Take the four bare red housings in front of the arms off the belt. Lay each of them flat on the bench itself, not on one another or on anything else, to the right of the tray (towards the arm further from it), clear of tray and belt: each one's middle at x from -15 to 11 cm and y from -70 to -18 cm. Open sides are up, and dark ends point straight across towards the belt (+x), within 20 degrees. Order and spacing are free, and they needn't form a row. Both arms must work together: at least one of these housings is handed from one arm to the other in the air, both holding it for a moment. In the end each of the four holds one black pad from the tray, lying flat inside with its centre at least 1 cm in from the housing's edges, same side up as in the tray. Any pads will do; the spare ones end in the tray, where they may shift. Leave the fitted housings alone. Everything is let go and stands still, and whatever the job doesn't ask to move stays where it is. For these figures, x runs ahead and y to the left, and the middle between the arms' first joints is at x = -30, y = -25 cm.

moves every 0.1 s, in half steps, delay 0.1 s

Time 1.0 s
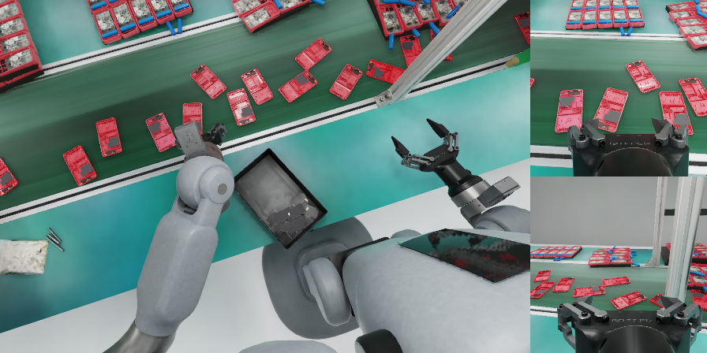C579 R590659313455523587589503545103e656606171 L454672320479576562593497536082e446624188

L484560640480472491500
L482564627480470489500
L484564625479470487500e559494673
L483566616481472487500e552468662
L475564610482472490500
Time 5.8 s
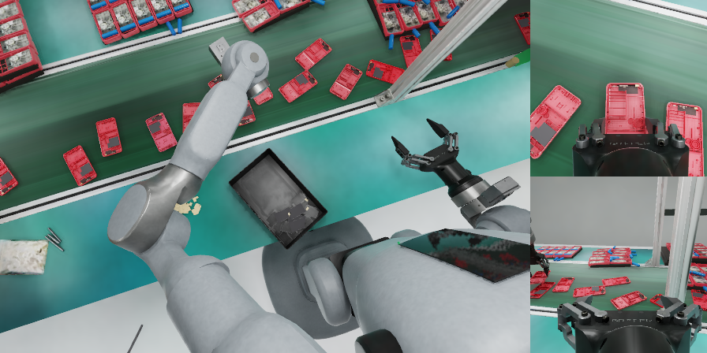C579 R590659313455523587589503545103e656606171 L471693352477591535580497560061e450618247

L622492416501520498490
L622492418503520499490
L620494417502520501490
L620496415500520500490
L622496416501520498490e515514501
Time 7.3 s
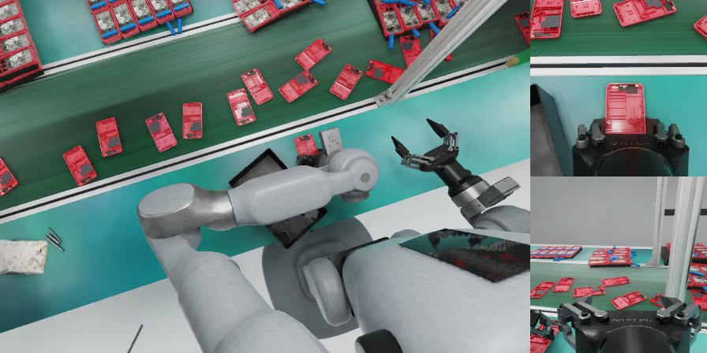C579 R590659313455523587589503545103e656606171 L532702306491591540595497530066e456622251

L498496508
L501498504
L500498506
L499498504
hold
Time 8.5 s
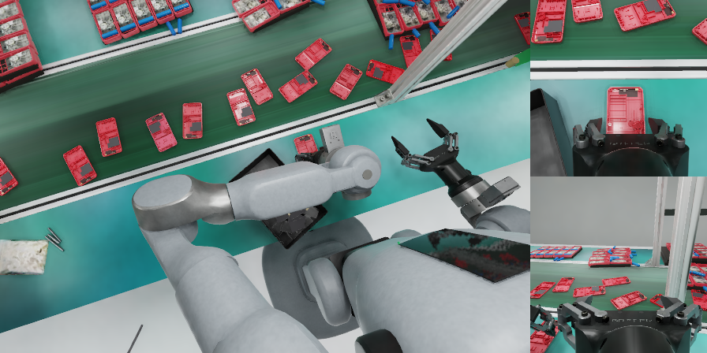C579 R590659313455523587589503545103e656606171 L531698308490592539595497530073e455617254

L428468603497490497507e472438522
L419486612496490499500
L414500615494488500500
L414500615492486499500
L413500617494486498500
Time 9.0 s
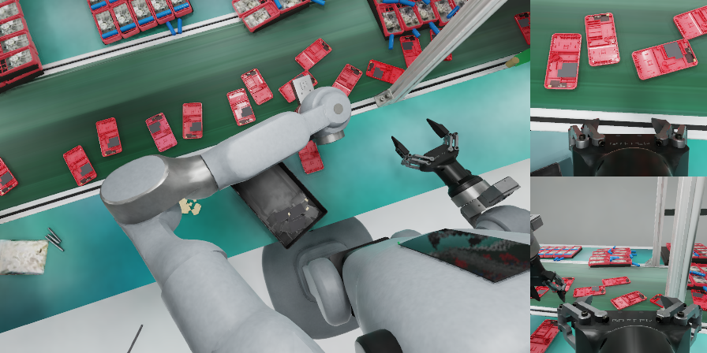C579 R590659313455523587589503545103e656606171 L515693331490594533593497536081e451606259

L413498617494488498500
L410500614492488498500
L411498616493486496500
L414506607494486498500
L419514600494488498500
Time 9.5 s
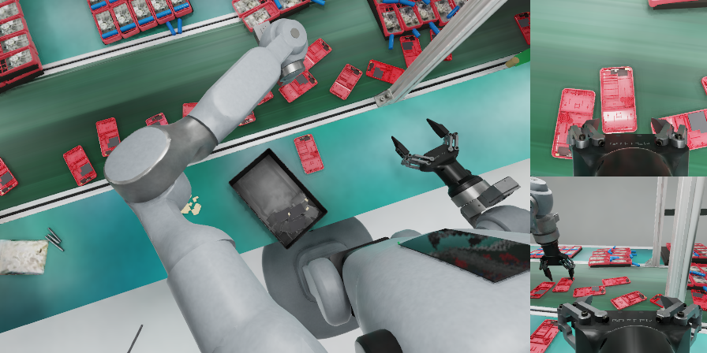C579 R590659313455523587589503545103e656606171 L496693359491596526590496544081e456601267

L447524560496490499500
L461530529497492501500
L485524508
L496512499
L496502499
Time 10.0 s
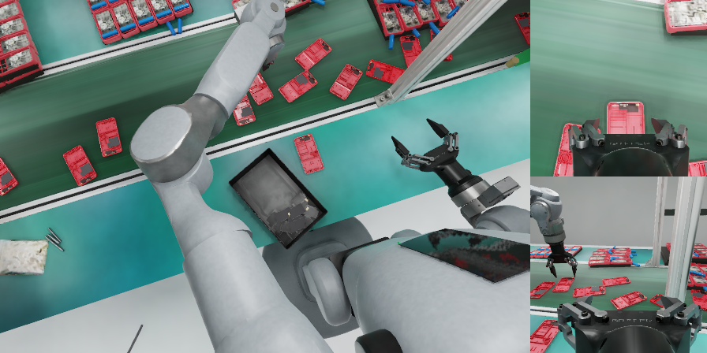C579 R590659313455523587589503545103e656606171 L487697371490597523588497548081e465600274

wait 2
L503510499
L504520499500502500500
L505524497
L501520496
L500514500e499488504
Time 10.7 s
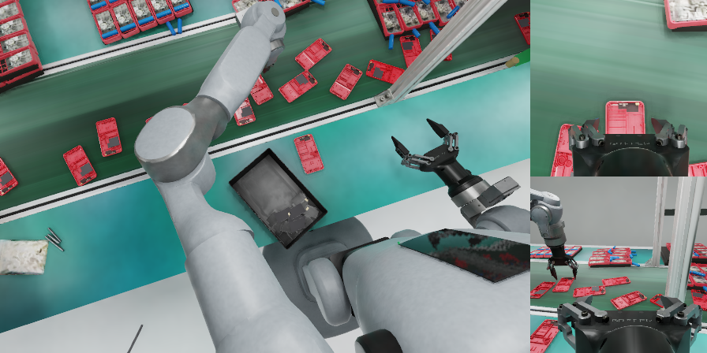C579 R590659313455523587589503545103e656606171 L488700370491597523588497548081e465601274

L500510500e500484506
L497500503502500501469
L499498502502500501469
L500498500500500500477
L503502499500500500490
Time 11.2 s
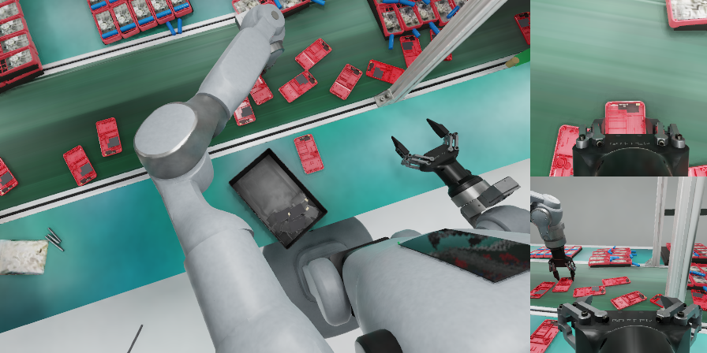C579 R590659313455523587589503545103e656606171 L487702371491597524588497548061e465599274

L503502499500500500490
L501502498500500500490
L503484497
L504468495
L527452469500502500490
L552446443503504499490
L583466414503508499490
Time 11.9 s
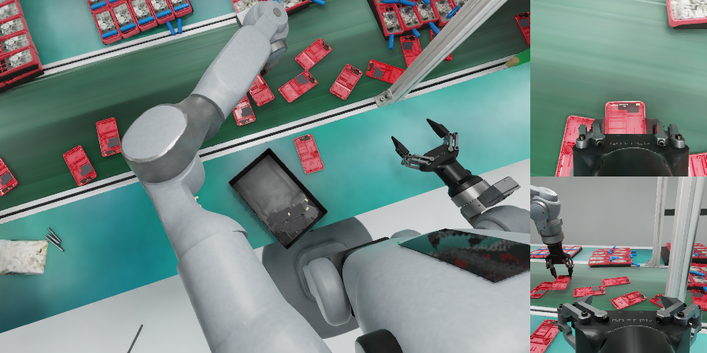C579 R590659313455523587589503545103e656606171 L489696365490597523588498548061e461598272

L596484401501510498490
L601498390499512497490
L593496390501510498490
L591496389501510498490
L591496389501510498490
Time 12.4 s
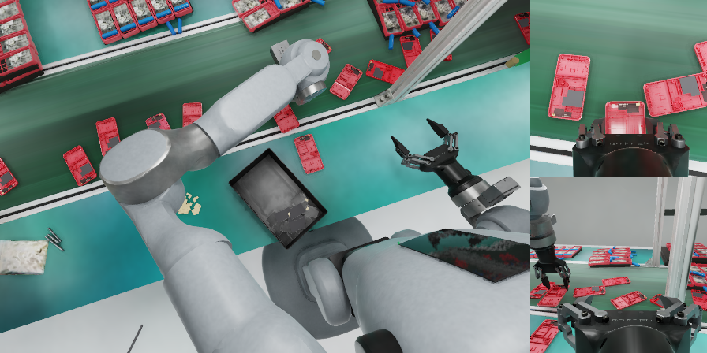C579 R590659313455523587589503545103e656606171 L510693340491597524590497543061e454601265

L591496391501510498490
L589498390501510498490
L591498391501510498490
L593496390498510499490e529504522
L591496389498510499490e538502531
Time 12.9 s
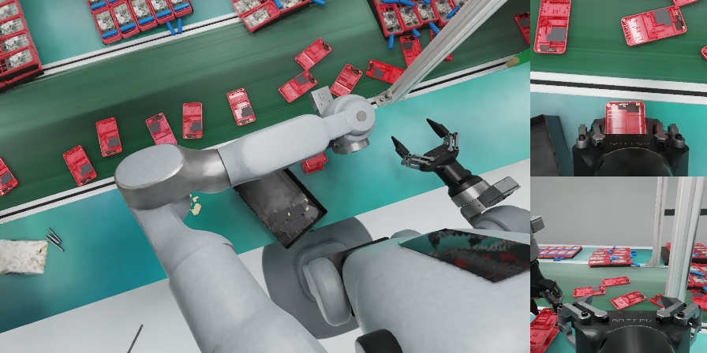C579 R590659313455523587589503545103e656606171 L531693313493597525593497537061e456606264

L585494395500510500490
L583504395501508498490
L583510395501508498490
L556528426498506499490e553492538
L529540463e537490527
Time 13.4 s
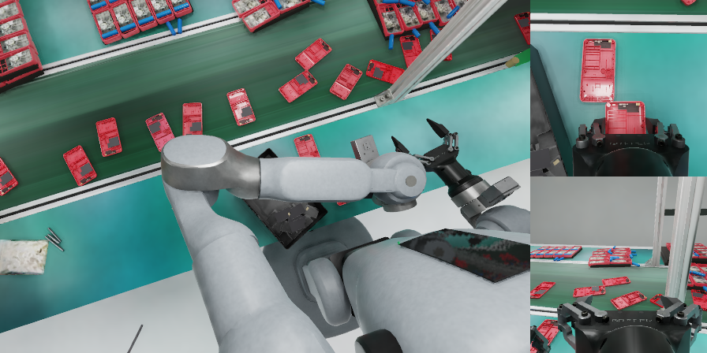C579 R590659313455523587589503545103e656606171 L552695287495597524595497531061e468609271

L504536495
L499524502
L498510506502500501514e507478517
L499504502502500501513e510468522
L499498508502500501510
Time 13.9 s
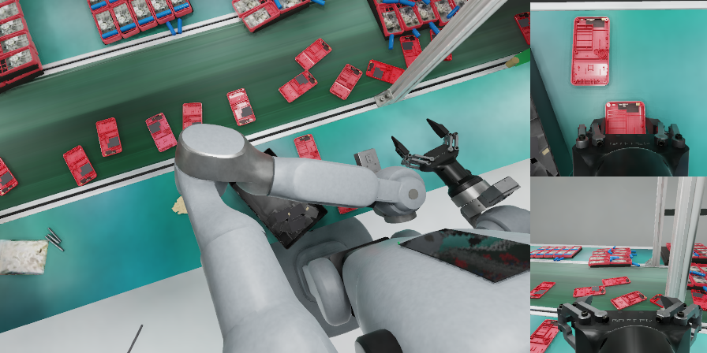C579 R590659313455523587589503545103e656606171 L554702284495597524595497530066e473607275

hold
L501498504
L501498504
L501498504
hold
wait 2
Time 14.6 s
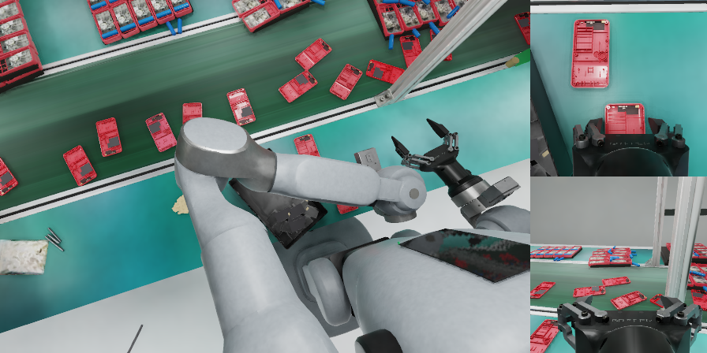C579 R590659313455523587589503545103e656606171 L554701284495597524595497531072e473604276

hold
L498480499
L494460500
L452436493501504498500
L412422486501506498500e408408485
L384424481500510500500e384390462
L378432481502514501500
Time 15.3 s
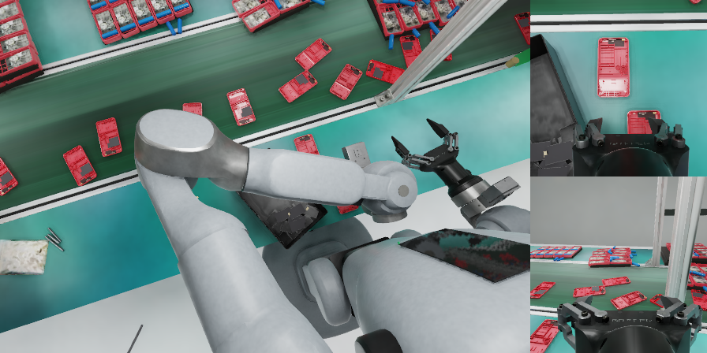C579 R590659313455523587589503545103e656606171 L542688284496597525596497528072e460592272

L366446484498514499500
L367452494498518499500
L368460511500520500500
L371468521500522500500
L403480521500516500500
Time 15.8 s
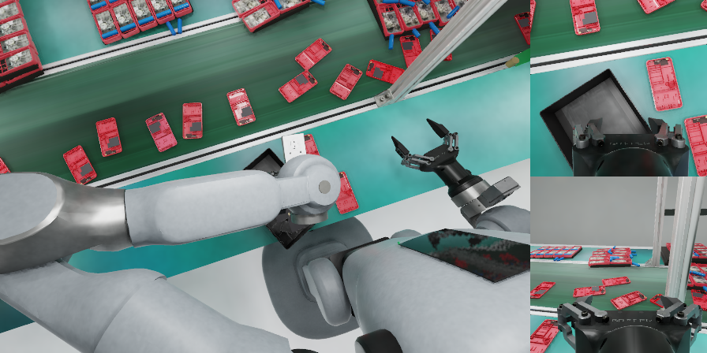C579 R590659313455523587589503545103e656606171 L508676285501597525599496511072e431571245

L434490516499510502500
L470496507
L489500503e495506484
Le498508493
hold
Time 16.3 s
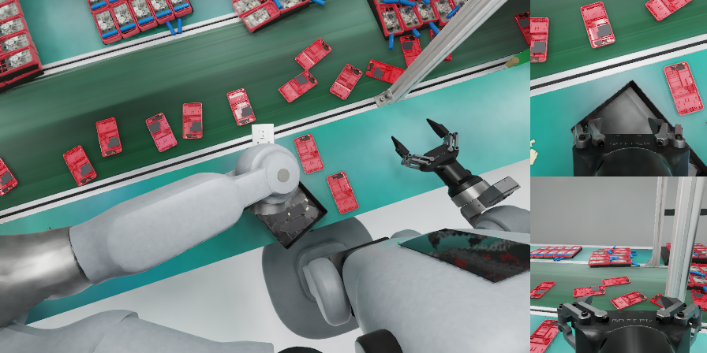C579 R590659313455523587589503545103e656606171 L497674288502597525600497504072e425567230

hold
hold
hold
R495508515494504498480 L505504516504504499509
R489514528489506494480 L512508535506510500510
R472522565482512492485e499588561 L528516576513520500507
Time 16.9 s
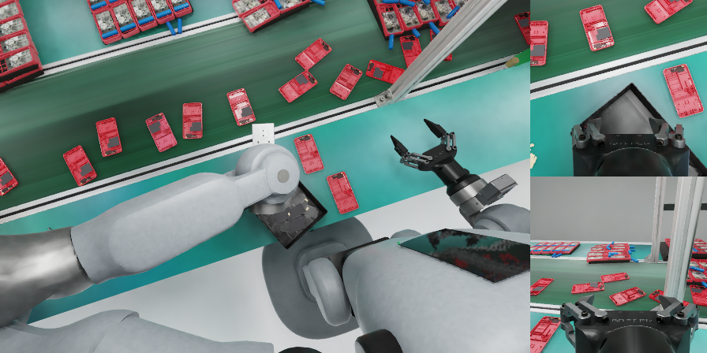C579 R589662315457527586590503544092e655610174 L498674290502596527600497502077e425568231

R462534591472518489500e483634597 L538522614520526498500
R447530611470518490500 L544526630520530496500
R444530619467520491500 L542528634520532498500e529534560
R446538621466530493500e537616792 L541528638522530497500e530538556
R446546621468532489500e529574821 L543528638521530494500
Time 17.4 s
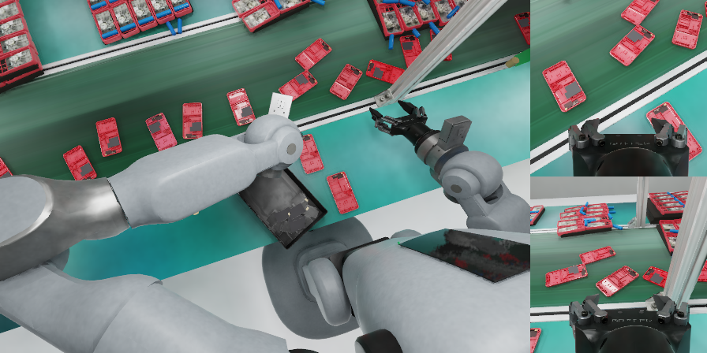C579 R581673336476555580597506524083e646640203 L509679320514590541597497474081e432572246

R456566610470550490500e423572746 L539528637521530492500
R462570610472564489500e334570684 L538528641521530492500
R451566591478570495500e297550631 L534530640520530492500
R447556573487564502500 L534530642518530489500
R465560560489560501500 L529530642518528489500e560552555
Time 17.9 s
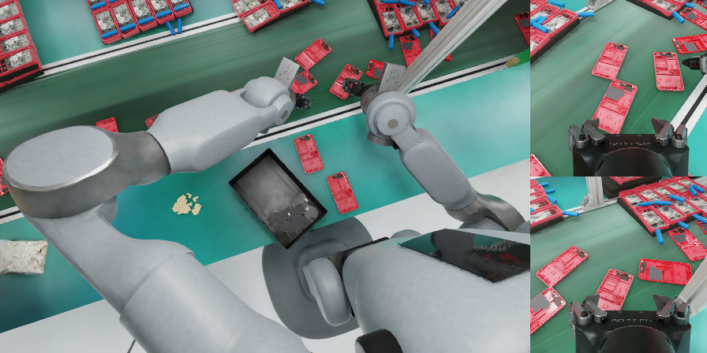C579 R572686359516570569597503475083e625655248 L524685354536579550584496445081e443579261

R469564555487556502500 L529532642518528489500e574564558
R480558536491534501500e443480570 L528532640517526487500
R496546520495516496500 L522534638517524487500
R499528502497506497500 L500540595511512493500
R500508500 L484544556504502499500
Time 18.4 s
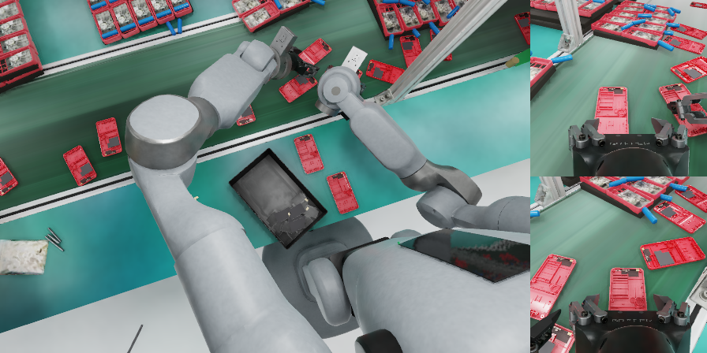C579 R567699368535575557584502445083e603652263 L536693385559565547565496424081e463593276

L484526524
L495510509e509518497
Le497510495
hold
hold
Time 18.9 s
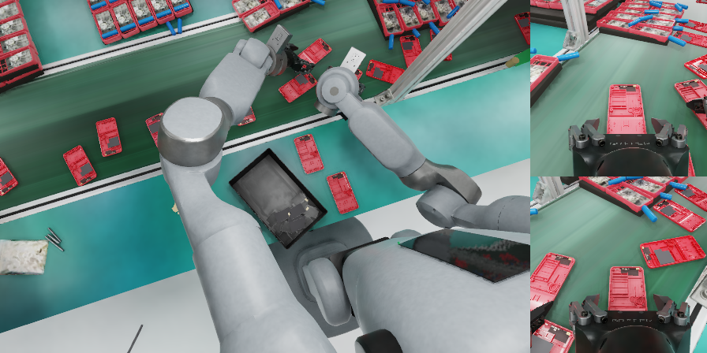C579 R567699368536575556584501445083e603652263 L534697390559565548565498424081e470599278

R502504501
R504510501
R505512504
R507514504e526498517
R508514502e531496521
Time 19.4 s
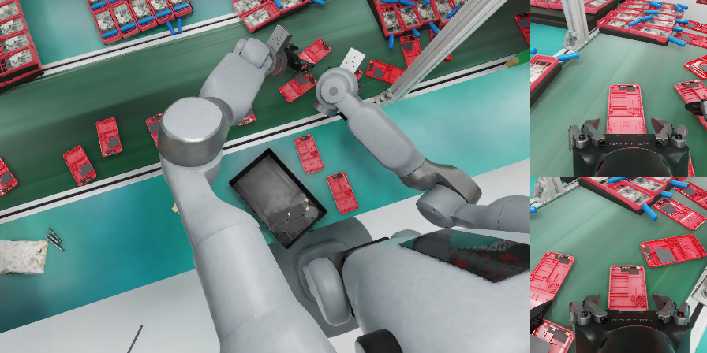C579 R567701368535575556583502445083e604652264 L534697390559565548565497424081e470599278

R510512503
R502510501
R502510501
R502510501e518496514
R502510501e522496516
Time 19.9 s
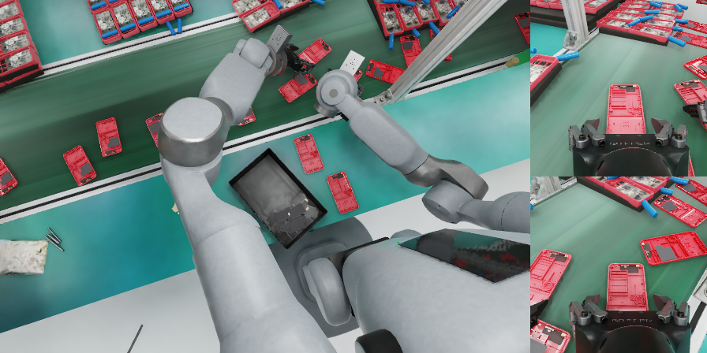C579 R568704368536575556583502445083e607652266 L534697390559565548565497424081e470599278

R506508502
R505510497
R500500500
hold
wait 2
R500500500500500500468
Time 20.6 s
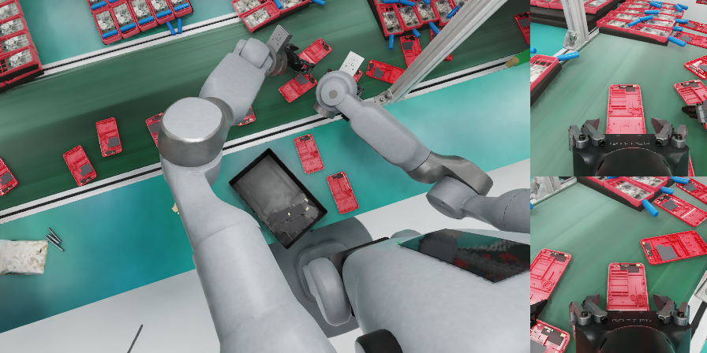C579 R568704369536574556583501445083e609651268 L534697390559565548565497424081e470599278

R500496500500500500468
R501498498500500500476
R501498498500500500490
R501498498500500500490
R501498498500500500490
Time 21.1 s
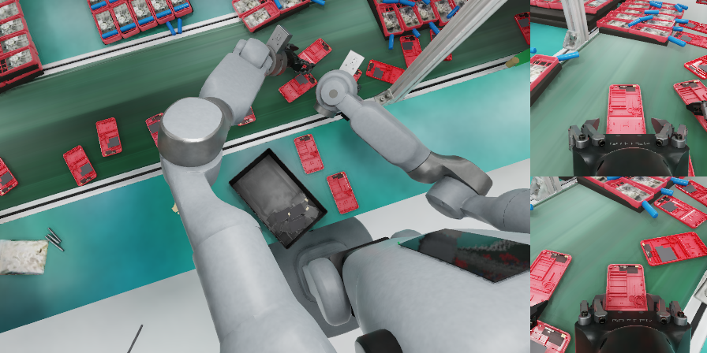C579 R568703369536574556583501445061e609651268 L534697390559565548565497424081e470599278

hold
hold
hold
R499482496
R498464493500498500490
R483460450499480504490
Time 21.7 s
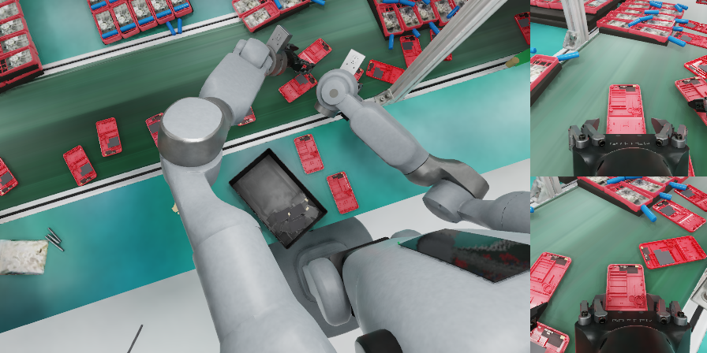C579 R568700368537574557584500445061e609652264 L534697390559565548565497424081e470599278

R476460412499462504490
R471478377499448502490
R464488366501440503490
R463498357501438503490
R465498358500438500490e645474455
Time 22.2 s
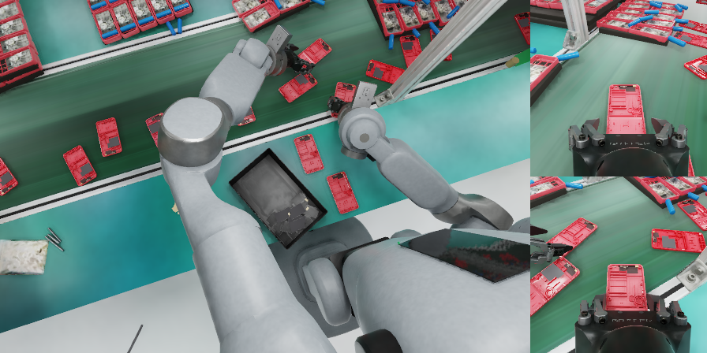C579 R561695344511575566598502482061e625655246 L534697390559565548565497424081e470599278

R466500360500438500490e638462476
R467502365500440500490
R478524400500458500490
R486544441500476500490
R497542476498490499490e528484524
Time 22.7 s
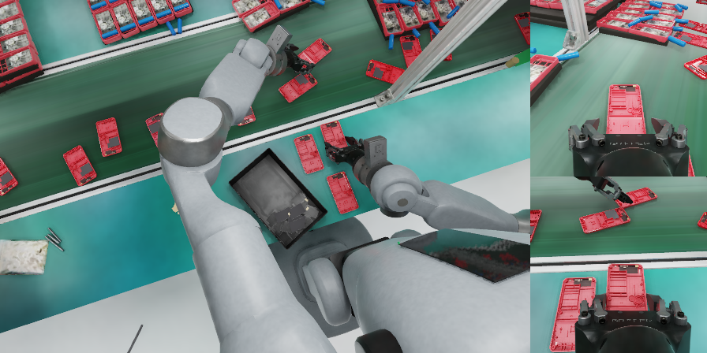C579 R554697315480574564596502527061e653647240 L534697390559565548565497424081e470599278

R503534490e516490528
R503512505501500498514
R502506501501500498513
R501502498500500500511
Re504496512
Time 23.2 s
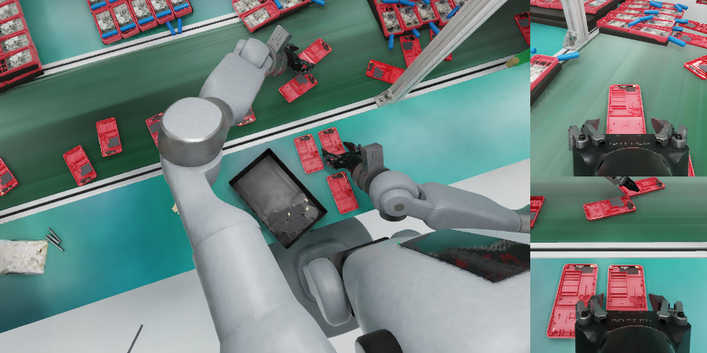C579 R554702312479575563595502530072e656645243 L534697390559565548565497424081e470599278

Re504498512
hold
hold
hold
L500506500
L501514498
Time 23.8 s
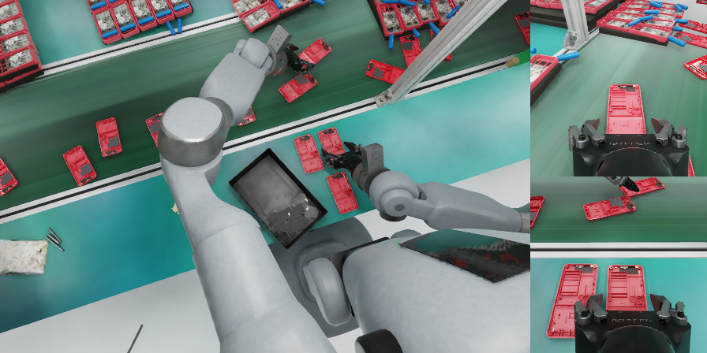C579 R554702312479575563595502530073e656645244 L534698390559565548565497424081e471599278

L503518499
L507518498
L502512501
L502508501
L502502501500502500469
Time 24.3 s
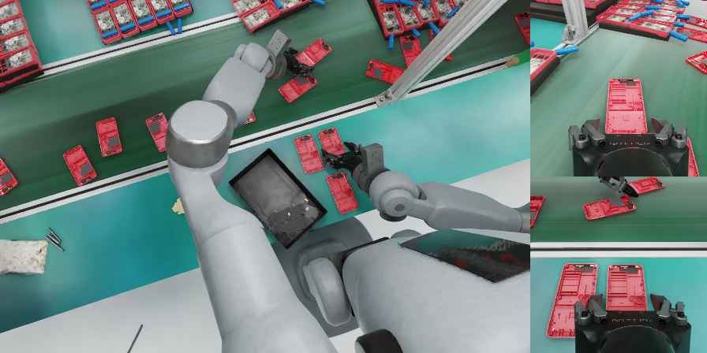C579 R554703312479575563595502530074e656645244 L534701390559565548565497424081e472602278

L504500499500502500469
L502500501502502501477
L502500501502500501490e499508496
L503500499500500500490
L504500499499500497490
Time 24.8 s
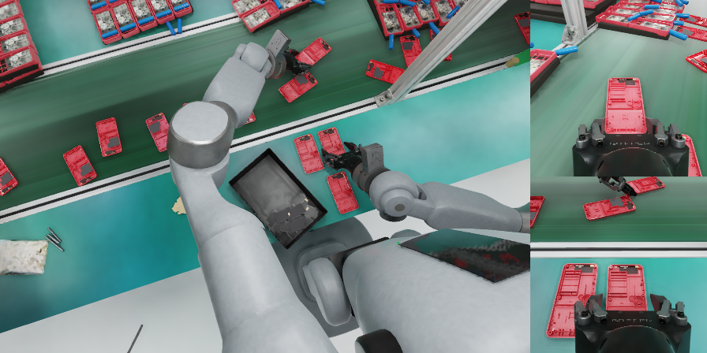C579 R554703312479575563595502530074e656645244 L534701390559565548564498424061e473602277

hold
hold
hold
hold
hold
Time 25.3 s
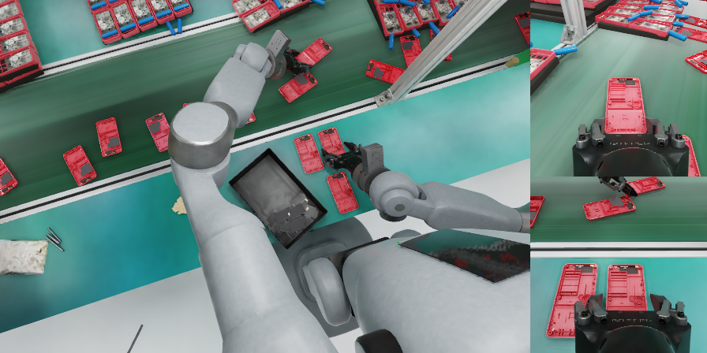C579 R554703312479575563595502530074e656645244 L534701390560565548564497424061e473603277

hold
hold
R501484503 L499484502
R505466504 L501466504
R538442525496508499509 L505452491502498501490
R574430545492516499509 L513450473502494501490
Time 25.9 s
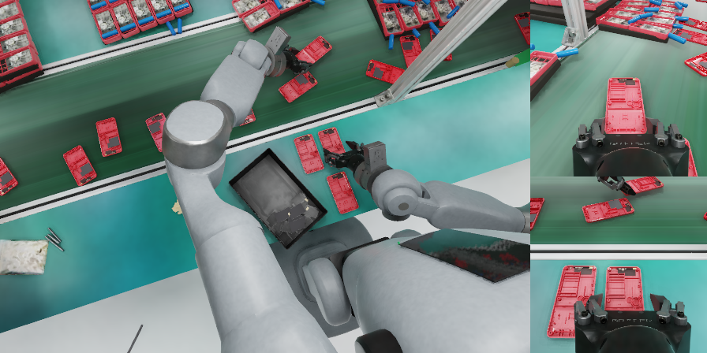C579 R556699313480576562596501529075e657644245 L533698390559565548565497424061e469601276

R596432565490522499507e539472530 L529462419498490499490
R605444570488524498500e543466543 L545468382499486497490
R572448581484534497500 L558476355499484496490e412524410
R550454579476544496500 L565478347499484496490e429544407
R503472549485528501500e546280822 L552484399497492495490
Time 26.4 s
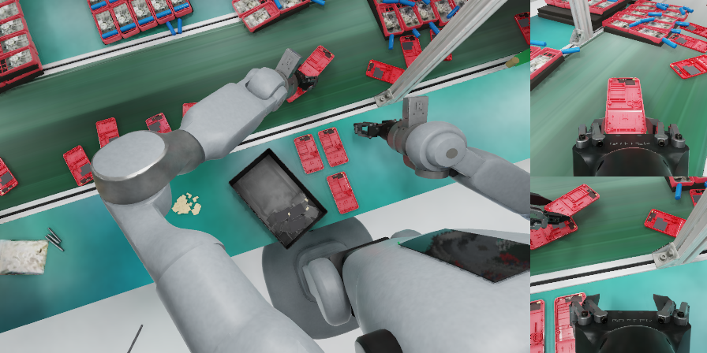C579 R574687325492585552600504508082e661638257 L535691369549566558577499436061e450598263

R526480561477544488500e507226833 L545478407499492496490
R523484577465566486500e437238776 L530476396503482499490
R481474589461576491500e386292717 L545486357499482497490
R445464598461580496500e363344659 L552482359497484495490e486554432
R435462588479560499500e389406594 L540482397499490496490e495548446
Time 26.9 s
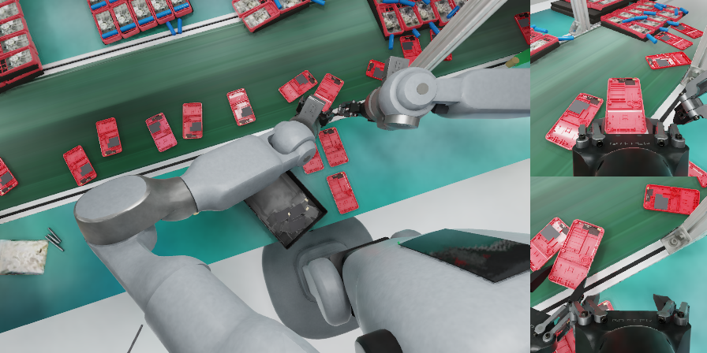C579 R564684330505596527596503473082e653606307 L543688342540565565586499449061e442605249

R447476560492530504500 L526488433499494497490
R480502510493510502500 L511488474
R490500505 L506494489
hold
hold
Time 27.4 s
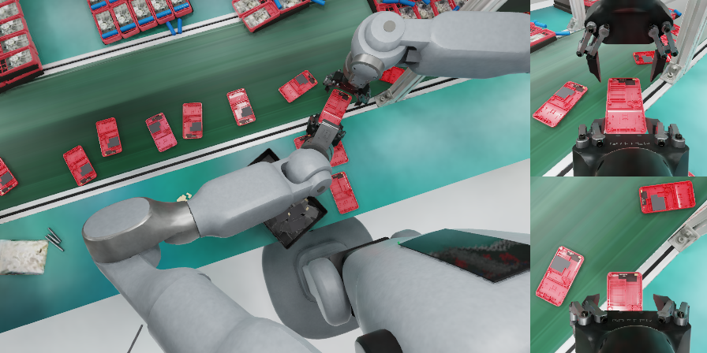C579 R555680340508598518588501453082e640596318 L547686330538565566588497452061e442611242

hold
R499510502
R502520507
R503532509
R503538509e496500501
R504532506e495494503
R504518506
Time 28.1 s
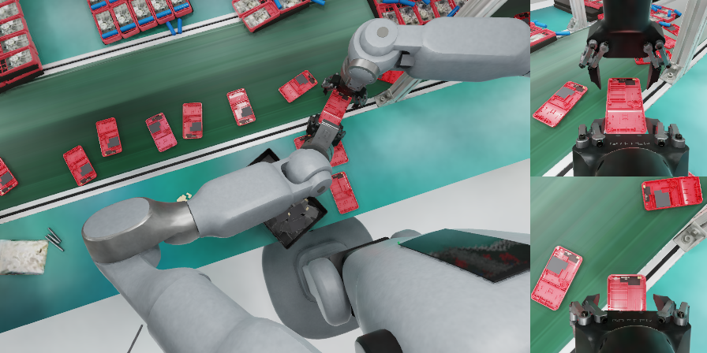C579 R556687341508598518588501453082e639597317 L547686330538565566588497452061e442611242

R500504506502500501468
R497500503502500501468
R497500501500498500476
R499500502500498500490
R499500502500498500490
